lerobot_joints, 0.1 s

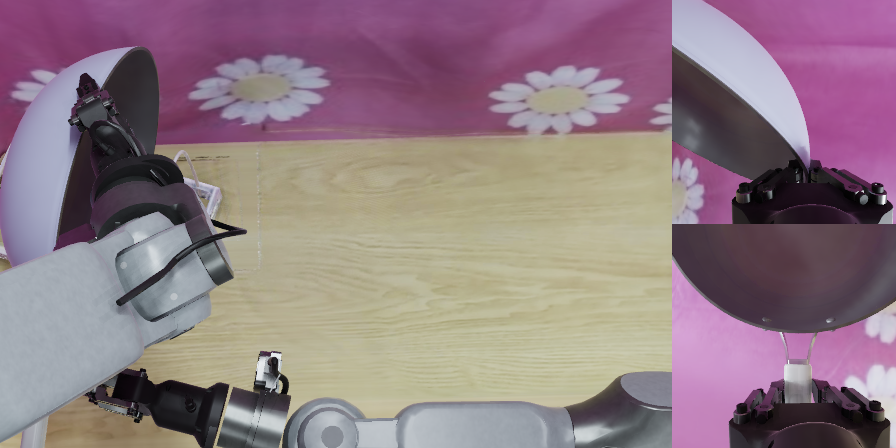R joints -25 70 -54 109 130 15 -5, 317 319 350, 31 94 12, 1 12 -99, 31. L joints -90 -71 129 -122 71 -34 45, 581 244 469, 84 32 -43, 36 26 90, 6. Camera 116 34 1334, 32 -3 -95, -8 -100 0
{"right_j1.pos": -25.0, "right_j2.pos": 69.6, "right_j3.pos": -53.6, "right_j4.pos": 108.6, "right_j5.pos": 130.0, "right_j6.pos": 14.8, "right_j7.pos": -5.0, "right_grip.pos": 34, "left_j1.pos": -90.3, "left_j2.pos": -71.0, "left_j3.pos": 129.1, "left_j4.pos": -122.5, "left_j5.pos": 71.0, "left_j6.pos": -33.9, "left_j7.pos": 45.5, "left_grip.pos": 6}

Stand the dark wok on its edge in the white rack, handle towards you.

{"right_j1.pos": -27.1, "right_j2.pos": 68.7, "right_j3.pos": -54.6, "right_j4.pos": 103.5, "right_j5.pos": 128.1, "right_j6.pos": 12.6, "right_j7.pos": -11.9, "right_grip.pos": 0, "left_j1.pos": -83.7, "left_j2.pos": -74.2, "left_j3.pos": 129.2, "left_j4.pos": -121.2, "left_j5.pos": 68.9, "left_j6.pos": -30.4, "left_j7.pos": 53.6, "left_grip.pos": 0}
